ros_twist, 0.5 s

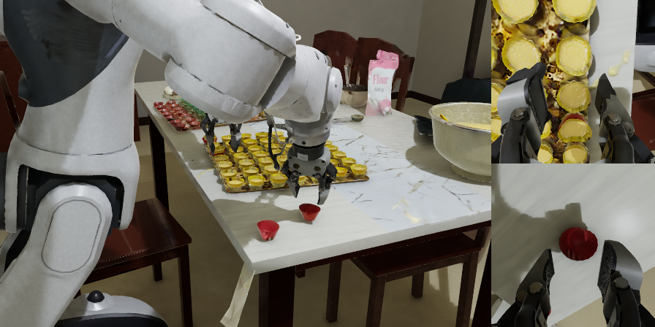R 360 -213 56, 20 27 -94, 79 -61 -1, 45. L 277 88 59, -3 -34 -94, -99 11 0, 43. Camera -46 -941 450, 32 87 -37, 94 -35 0

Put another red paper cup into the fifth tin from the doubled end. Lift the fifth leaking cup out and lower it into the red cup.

right_twist: {linear: {x: 0.000, y: 0.000, z: 0.000}, angular: {x: 0.00, y: 0.00, z: 0.00}}
right_gripper: {position: 0.044}
left_twist: {linear: {x: -0.001, y: -0.031, z: -0.004}, angular: {x: 0.00, y: 0.00, z: 0.00}}
left_gripper: {position: 0.044}
